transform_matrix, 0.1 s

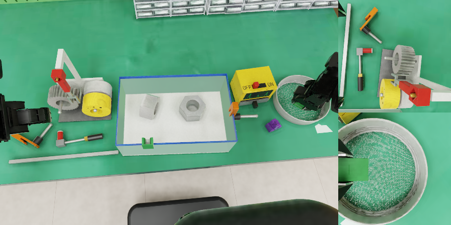R 501 -459 70, 20 -17 -97, -67 -75 -1, 34. L 446 403 257, 39 3 -92, 7 -100 0, 106. Camera 151 58 862, 41 -4 -91, -10 -99 0
right matrix: 0.719 -0.667 0.198 0.501 -0.645 -0.745 -0.169 -0.459 0.260 -0.006 -0.965 0.070; gripper: 0.034
left matrix: 0.916 0.071 0.394 0.446 0.066 -0.997 0.026 0.403 0.395 0.002 -0.919 0.257; gripper: 0.106

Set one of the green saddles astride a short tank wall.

right matrix: 0.723 -0.656 0.216 0.499 -0.625 -0.755 -0.198 -0.453 0.293 0.008 -0.956 0.075; gripper: 0.000
left matrix: 0.920 0.105 0.378 0.444 0.104 -0.994 0.025 0.390 0.379 0.017 -0.925 0.261; gripper: 0.067
